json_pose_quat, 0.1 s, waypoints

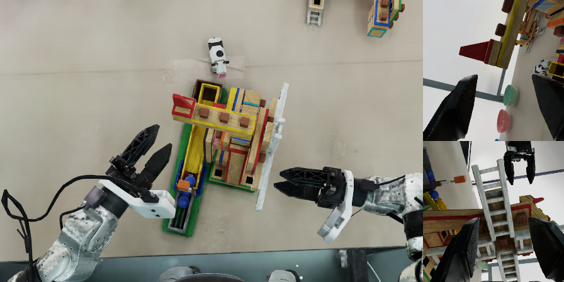R 248 -118 175, 17 99 3, 14 -5 99, 50. L 296 78 246, 79 -61 -3, -22 -24 -94, 54. Camera 78 5 928, 31 -1 -95, -2 -100 0
{"right": {"position": [0.248, -0.118, 0.175], "rotation": [0.008, 0.110, 0.689, 0.717], "gripper": 0.050}, "left": {"position": [0.296, 0.078, 0.246], "rotation": [0.201, -0.420, 0.582, -0.667], "gripper": 0.054}}

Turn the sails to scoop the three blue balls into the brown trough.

{"right": {"position": [0.245, -0.127, 0.172], "rotation": [-0.023, 0.178, 0.670, 0.721], "gripper": 0.052}, "left": {"position": [0.304, 0.116, 0.252], "rotation": [0.164, -0.486, 0.525, -0.680], "gripper": 0.055}}
